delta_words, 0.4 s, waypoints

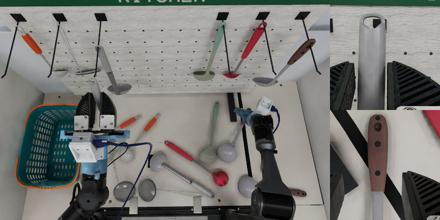R 389 915 276, 23 90 37, 85 0 -53, 46. L -166 502 204, -1 -22 98, 100 -1 1, 24. Camera 1021, 1 95 32, 100 -1 0

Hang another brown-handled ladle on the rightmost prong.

R right 17 down 90 away 25 tipaway 3 cw 1 tipright 2 open 1 L right 1 tipaway 0 close 24
